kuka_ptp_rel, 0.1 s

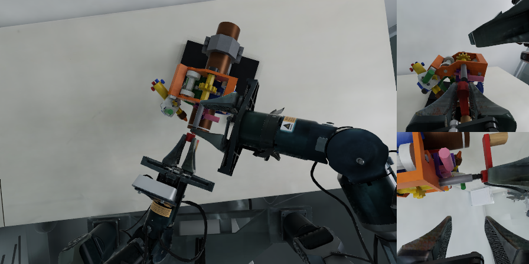R joints 20 91 -74 63 53 109, 328 -25 327, 27 84 -47, -92 37 14, 50. L joints -69 89 -37 -58 -56 24, 285 10 258, 92 -38 -10, -36 -92 18, 19. Camera 296 -17 696, 2 1 -100, -5 -100 -1

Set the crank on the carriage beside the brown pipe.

R: GRIP(50.1)
L: PTP_REL {A1 -0.31, A2 0.13, A3 -0.20, A4 -0.59, A5 -0.17, A6 0.83}
L: GRIP(0.0)
